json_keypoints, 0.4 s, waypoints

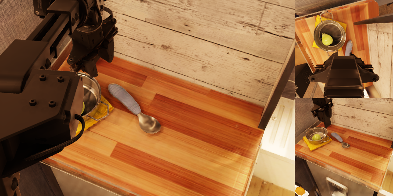R 330 119 115, 9 2 -100, 97 -22 8, 25. Camera -6 -124 605, 51 24 -82, 42 -91 0
{"arm": {"points": [319.2, 116.4, 234.8, 307.8, 124.2, 113.4, 351.9, 114.3, 117.1]}}

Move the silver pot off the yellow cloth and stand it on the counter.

{"arm": {"points": [344.2, 150.3, 187.9, 323.7, 153.9, 67.7, 366.8, 145.6, 68.1]}}
